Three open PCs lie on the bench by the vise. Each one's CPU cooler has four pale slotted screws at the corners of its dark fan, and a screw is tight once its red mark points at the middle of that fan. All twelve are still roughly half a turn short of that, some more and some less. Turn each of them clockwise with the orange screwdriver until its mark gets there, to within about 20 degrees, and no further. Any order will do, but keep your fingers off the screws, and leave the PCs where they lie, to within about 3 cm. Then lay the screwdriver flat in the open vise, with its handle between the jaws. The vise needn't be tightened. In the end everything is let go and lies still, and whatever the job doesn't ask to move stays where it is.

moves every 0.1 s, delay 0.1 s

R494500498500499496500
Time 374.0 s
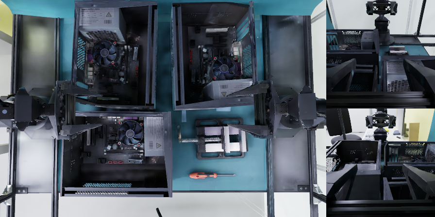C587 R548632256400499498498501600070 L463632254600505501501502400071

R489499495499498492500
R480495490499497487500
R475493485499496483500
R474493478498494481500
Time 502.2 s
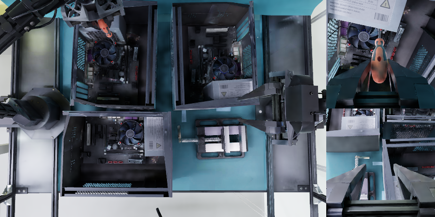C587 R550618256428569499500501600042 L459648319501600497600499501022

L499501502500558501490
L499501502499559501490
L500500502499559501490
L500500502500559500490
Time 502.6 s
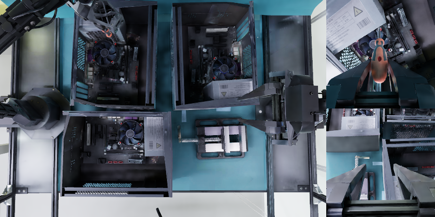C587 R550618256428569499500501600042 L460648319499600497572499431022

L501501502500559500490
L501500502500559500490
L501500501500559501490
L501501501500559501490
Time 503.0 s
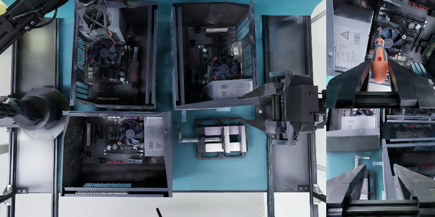C587 R550618256428569499500501600042 L460648318497600498503498400022

L501501501499559501490
L501500501499560500490
L501501501499559500490
L502497500500537500490
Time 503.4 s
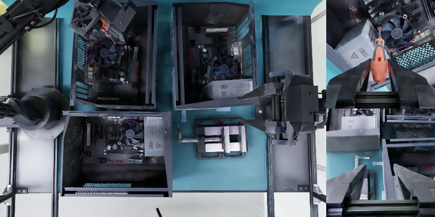C587 R550618256428569499500501600042 L459648318497600501431498428022

L501493499500514500490
L501488499
L501483499
L501475498500498499490
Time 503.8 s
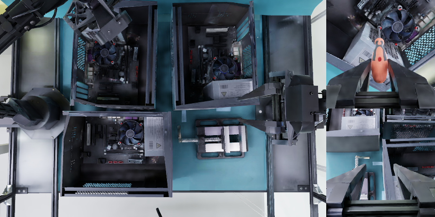C587 R550618256428569499500501600042 L459646318496600501423497436022

L501470498500496499490
L499462497500493498490
L498457496500492498490
L498457496500492498490
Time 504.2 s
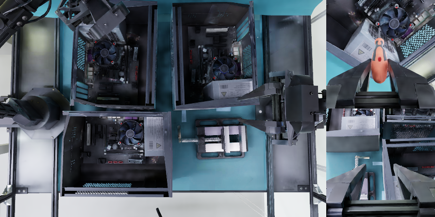C587 R550618256428569499500501600042 L458635317496600501428497431022

L500457493500491498490
L504458490499491498490
L507462488499492498490
L516471481499493498490
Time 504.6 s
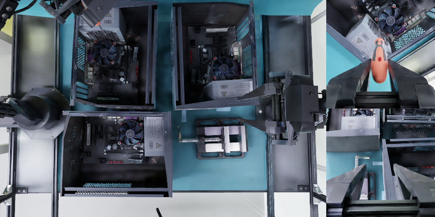C587 R550618256428569499500501600042 L457621315496600500437498422022

L526478472500493497490
L526485473500496497490
L525491469499495493490
L523495466499492488490
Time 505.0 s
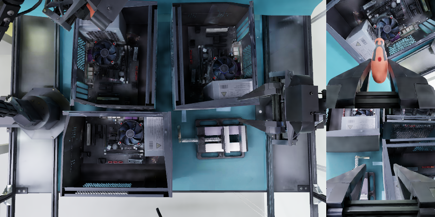C587 R550618256428569499500501600042 L465617308499600500445499417022

L518495471499494489490
L518494467499495487490
L520497464499492486490
L517496469499494488490
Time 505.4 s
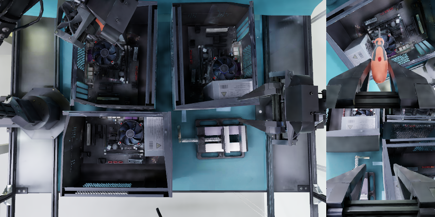C587 R550618256428569499500501600042 L470617300510599500454505411022

L518496466498495487490
L520498464497492486490
L517497469498494488490
L519498466497495487490
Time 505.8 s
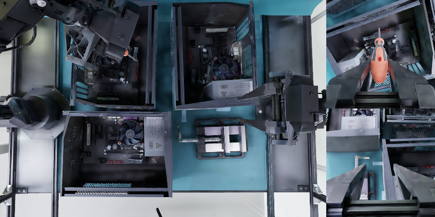C587 R550618256428569499500501600042 L476617290524597501465509407022

L521500464496493485490
L518499469497495487490
R493503501 L519499466496495487490
R488507500 L521501464495493486490
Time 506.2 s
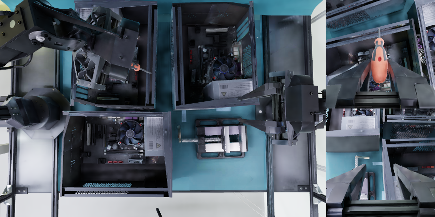C587 R550618256428569499500501600042 L482618280539592501476511403022

R488506501 L518500469496495488490
R481511501 L520500467496495488490
R473516501 L522502466495493487490
R475515501 L519501470496495488490
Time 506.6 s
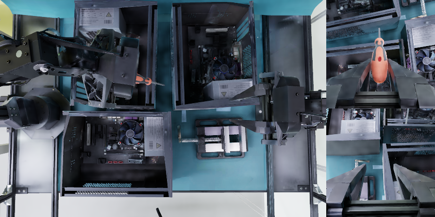C587 R543621256428569499500501600042 L489619270551586501488508401022

R475516502 L520502467495496487490
R473517501 L521503467494494486490
R475515502 L520501470495495487490
R478513502 L515500474497498491490
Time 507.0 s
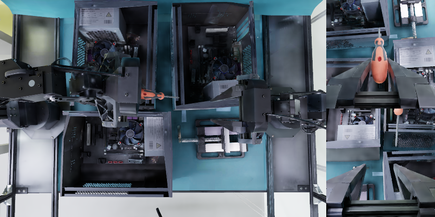C587 R534627256428570499500501600042 L495622260562578500496503400022

R479510502 L511498482497499493490
R481508502 L509497486498499494490
R483503502 L508497488498499495490
R486500502 L507497488498499495490
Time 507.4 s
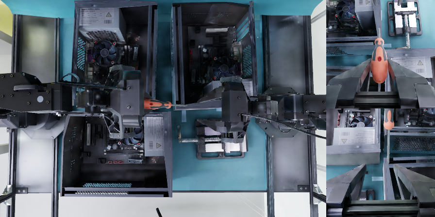C587 R527632256429571499500501600042 L498622257567575501499501400022

R489499502 L505496491499500496490
R491498502 L503496493
R491498502 L502495494
R491498502 L502495494
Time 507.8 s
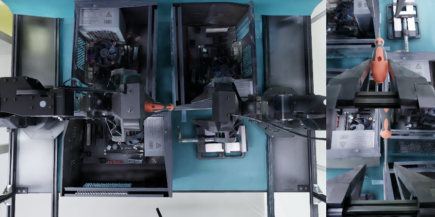C587 R524634256429571499500501600042 L499623256568574501500501400022

R491497503 L501495494
R493496503 L502495494
R496494502 L501496495
R498493502 L501496497
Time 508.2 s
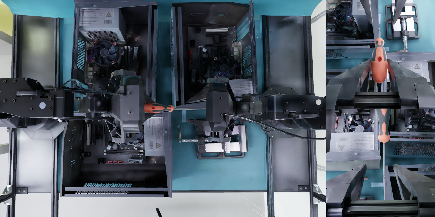C587 R522635256429571499500501600042 L499622255568573500499501400022

R499493502 L501497499
R499493502 L500497500
R499493502 L500497500
R499494502 L500497500
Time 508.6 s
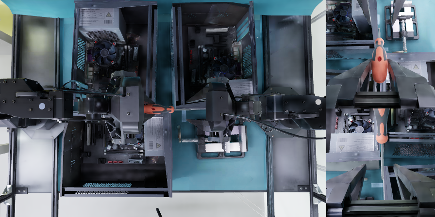C587 R522634256429570499500501600042 L499622254569573500499501400022

R500495501 L501498500
R500496500
hold
hold
